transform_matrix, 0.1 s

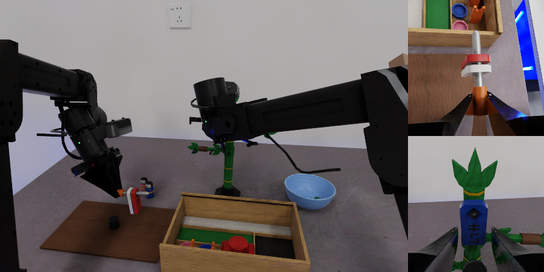R 482 18 247, 96 -7 -26, -8 -100 0, 34. L 279 245 144, -20 -50 -84, -98 1 22, 13. Camera -195 -17 478, 92 14 -38, 15 -99 0
right matrix: 0.261 -0.077 0.962 0.482 -0.021 -0.997 -0.074 0.018 0.965 -0.001 -0.262 0.247; gripper: 0.034
left matrix: 0.101 -0.975 -0.197 0.279 -0.864 0.012 -0.503 0.245 0.493 0.221 -0.842 0.144; gripper: 0.013

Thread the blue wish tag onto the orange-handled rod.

right matrix: 0.261 -0.069 0.963 0.483 -0.017 -0.998 -0.067 0.019 0.965 0.001 -0.261 0.248; gripper: 0.013
left matrix: 0.101 -0.975 -0.197 0.279 -0.864 0.012 -0.503 0.245 0.493 0.221 -0.841 0.144; gripper: 0.000
